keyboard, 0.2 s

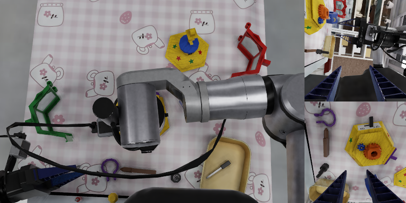R -7 851 118, -1 100 0, -10 0 100, 45. L -168 780 14, 95 -4 32, -9 -98 16, 63. Camera 968, 0 98 21, 100 0 0

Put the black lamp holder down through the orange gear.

R> d15 f1 s25 e1
